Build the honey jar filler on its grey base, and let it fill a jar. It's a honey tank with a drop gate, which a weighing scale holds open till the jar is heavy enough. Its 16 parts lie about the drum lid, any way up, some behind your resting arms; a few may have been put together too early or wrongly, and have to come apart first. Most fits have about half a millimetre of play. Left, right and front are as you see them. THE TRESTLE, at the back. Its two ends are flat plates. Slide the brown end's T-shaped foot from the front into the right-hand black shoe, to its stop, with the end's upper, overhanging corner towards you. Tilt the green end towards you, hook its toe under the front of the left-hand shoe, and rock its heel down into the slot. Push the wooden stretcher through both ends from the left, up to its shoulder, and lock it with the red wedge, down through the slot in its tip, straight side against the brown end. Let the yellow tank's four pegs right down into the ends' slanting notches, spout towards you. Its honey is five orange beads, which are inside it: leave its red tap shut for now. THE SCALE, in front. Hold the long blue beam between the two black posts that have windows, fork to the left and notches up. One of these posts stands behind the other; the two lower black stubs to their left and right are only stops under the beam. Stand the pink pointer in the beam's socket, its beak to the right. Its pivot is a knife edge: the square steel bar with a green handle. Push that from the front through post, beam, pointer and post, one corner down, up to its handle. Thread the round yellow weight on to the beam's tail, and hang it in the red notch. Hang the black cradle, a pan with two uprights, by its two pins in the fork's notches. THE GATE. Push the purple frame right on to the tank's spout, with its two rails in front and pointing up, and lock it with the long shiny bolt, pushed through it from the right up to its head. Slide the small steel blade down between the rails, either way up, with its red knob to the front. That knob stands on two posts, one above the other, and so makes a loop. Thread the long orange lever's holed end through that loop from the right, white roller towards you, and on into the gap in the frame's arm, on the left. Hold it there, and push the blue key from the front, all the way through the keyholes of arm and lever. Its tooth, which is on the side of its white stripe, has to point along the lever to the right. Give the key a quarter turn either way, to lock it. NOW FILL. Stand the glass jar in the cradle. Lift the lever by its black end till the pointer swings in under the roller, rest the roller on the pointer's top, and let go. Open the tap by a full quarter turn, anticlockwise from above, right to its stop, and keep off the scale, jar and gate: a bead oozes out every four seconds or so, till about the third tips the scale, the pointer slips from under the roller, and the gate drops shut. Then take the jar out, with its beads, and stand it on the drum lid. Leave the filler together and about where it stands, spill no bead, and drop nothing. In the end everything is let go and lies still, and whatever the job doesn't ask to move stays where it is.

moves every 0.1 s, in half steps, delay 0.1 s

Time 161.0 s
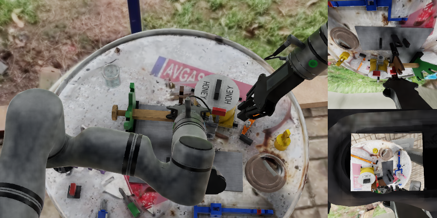C559 R533661345449585489484479404014e575615308 L511685365505569572400500508001e455620312

hold
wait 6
L506500502
L510500501
L516502499
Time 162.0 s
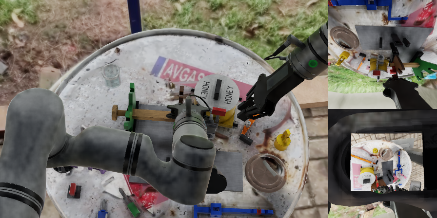C559 R533661345449585489484479404014e575615308 L511684365505569572400500507000e456619312

L518502499
L514502499
L508508500
L508512500
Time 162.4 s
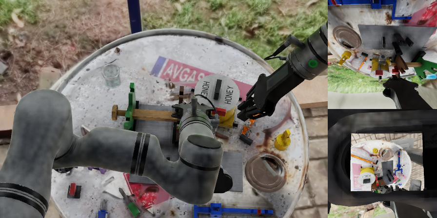C559 R533661345449585489484479404014e575615308 L513685365505569572400500507000e458620312

L506514500
L502514500
L500508500
L498504500
